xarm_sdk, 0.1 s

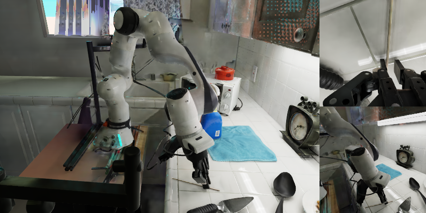R 399 -424 218, 33 -11 -94, 34 94 1, 19. Camera 254 -977 741, -3 92 -39, 100 3 0
arm.set_servo_cartesian([399.4, -424.2, 217.6, 179.6, 20.3, 160.3])
arm.set_gripper_position(180)

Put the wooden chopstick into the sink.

arm.set_servo_cartesian([399.2, -426.4, 216.0, 179.8, 20.6, 161.2])
arm.set_gripper_position(173)
